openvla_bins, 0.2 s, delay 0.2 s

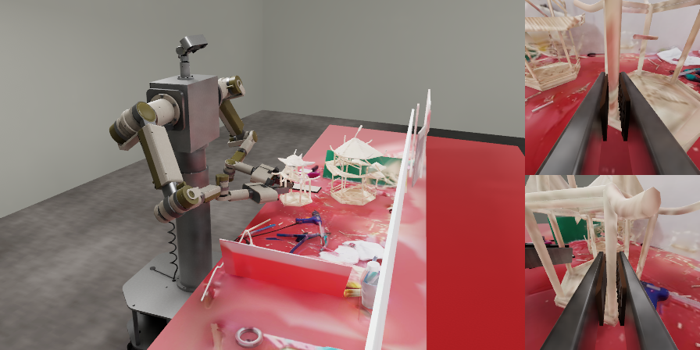R 96 62 1959, 86 -9 51, 51 28 -82, 7. L 125 43 2073, 92 33 -23, -34 35 -87, 8. Camera 866, 0 -94 -34

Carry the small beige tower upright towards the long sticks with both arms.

120 145 139 128 126 126 0 119 145 140 128 126 127 0
